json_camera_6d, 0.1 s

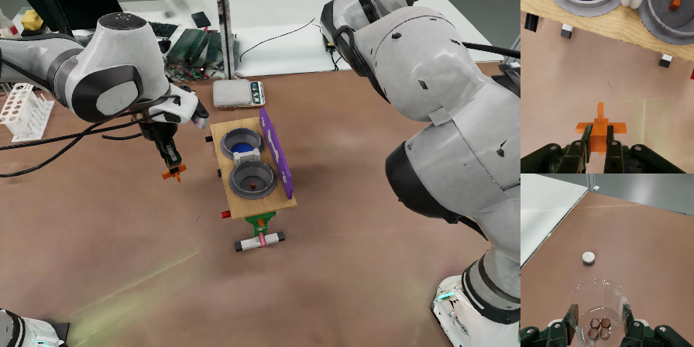R 386 -347 894, 59 25 77, 47 66 -58, 51. L -209 -20 788, 0 62 78, 52 67 -54, 18. Camera 857, 0 -62 -79
{"right": {"position": [0.386, -0.347, 0.894], "rotation": [0.655, -0.705, -0.273, 0.474, 0.664, -0.578], "gripper": 0.051}, "left": {"position": [-0.209, -0.020, 0.788], "rotation": [0.854, -0.409, 0.322, 0.520, 0.665, -0.536], "gripper": 0.018}}

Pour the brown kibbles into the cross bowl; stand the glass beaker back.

{"right": {"position": [0.386, -0.347, 0.894], "rotation": [0.655, -0.705, -0.273, 0.474, 0.664, -0.578], "gripper": 0.011}, "left": {"position": [-0.170, -0.031, 0.779], "rotation": [0.887, -0.345, 0.306, 0.461, 0.695, -0.551], "gripper": 0.000}}
